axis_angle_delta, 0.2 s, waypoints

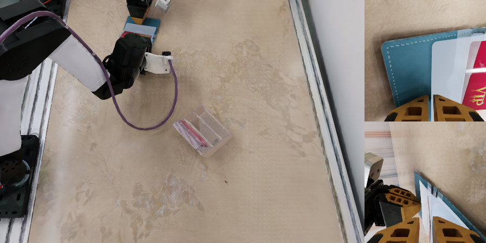R 298 67 36, 23 89 -40, -12 -39 -92, 9. L 274 174 17, -11 -41 -91, -23 -88 42, 0. Camera 382 -537 753, 2 44 -90, 100 -3 1

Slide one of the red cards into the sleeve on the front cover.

right position: -0.6 -1.2 0.3; rotation: -0.94 0.25 0.24 2.2; gripper: 1.2
